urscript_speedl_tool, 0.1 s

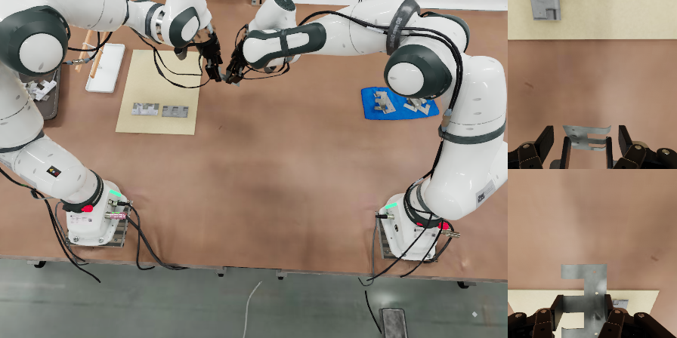R -73 931 742, -48 88 1, -3 0 -100, 51. L -107 913 743, 21 98 -2, 2 2 100, 76. Camera 1067, 2 93 37, 100 -2 0

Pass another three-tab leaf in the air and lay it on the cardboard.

speedl(in_tool([0.000, 0.000, 0.000, 0.00, 0.00, 0.00]), a=5) # right
rq_move(163) # right
speedl(in_tool([0.000, 0.000, 0.000, 0.00, 0.00, 0.00]), a=5) # left
rq_move(36) # left
